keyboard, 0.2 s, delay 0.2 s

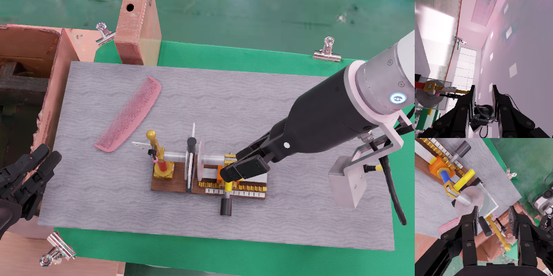R 42 588 167, -53 84 -9, -57 -43 -70, 40. L -242 598 186, 67 -18 72, -33 -94 8, 24. Camera 990, 0 94 34, 100 0 0

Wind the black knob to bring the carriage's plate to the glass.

R> d2 f5 s2 k3 e2 j1 L> a1
